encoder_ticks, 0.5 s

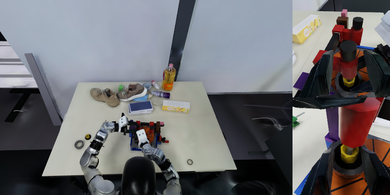R joints -49 -12 25 -17 58 60 -39, 360 42 119, 79 47 -39, 51 -86 0, 33. L joints -65 51 -30 18 -49 22 -58, 367 49 198, 28 -93 -24, -96 -28 -4, 39. Camera -84 -17 987, 66 2 -75, 7 -100 3
1494,1906,2329,1854,2707,2733,1606,33,1307,2625,1712,2252,1492,2295,1387,39

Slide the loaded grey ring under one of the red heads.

1553,1906,2237,1687,2865,2870,1449,34,1349,2714,1751,2251,1464,2276,1307,39
